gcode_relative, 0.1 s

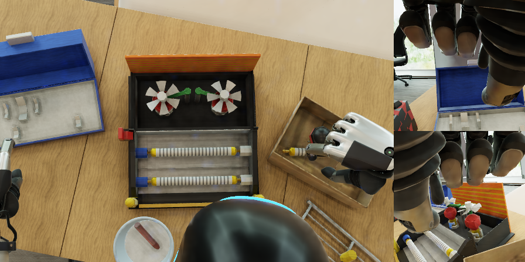R 243 -156 199, -23 43 -87, -56 -79 -24, 18, tips -10 -90 135, -11 -120 136, 0 -89 87, 13 -92 84, 29 -94 79. L 172 282 168, 43 2 -90, 86 30 42, 32, tips -8 83 143, -10 127 146, 3 86 87, 16 91 87, 32 92 84. Camera 149 27 879, 16 0 -99, 18 -98 3

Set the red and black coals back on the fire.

T1 G91 G1 X0.0 Y0.0 Z0.0 A0.0 B0.0 C0.0 S22.1
T2 G91 G1 X-2.9 Y14.6 Z-0.3 A-1.2 B1.6 C4.9 S37.2
